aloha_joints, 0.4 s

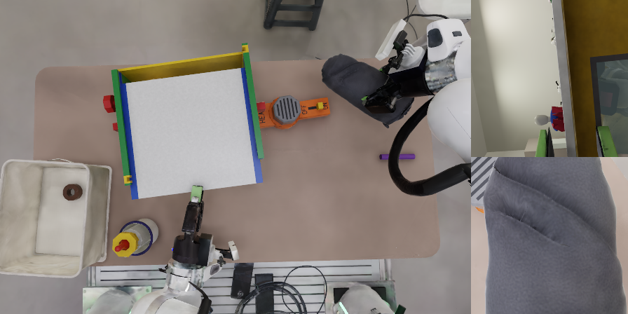R joints -35 13 40 -102 15 120 -59, 643 -310 188, 12 38 -92, 85 -52 -11, 70. L joints -46 -12 -12 -160 126 111 -66, 411 90 171, 99 -16 0, 0 0 -100, 34. Camera 451 -5 845, 6 1 -100, -2 -100 -1
[-0.798, -0.216, -0.216, -2.799, 2.197, 1.930, -1.149, 0.40, -0.614, 0.232, 0.693, -1.784, 0.255, 2.101, -1.037, 0.81]

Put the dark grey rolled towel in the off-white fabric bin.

[-0.871, -0.258, -0.290, -2.844, 2.050, 1.881, -1.119, 0.40, -0.574, 0.188, 0.723, -1.790, 0.286, 2.093, -0.914, 0.35]
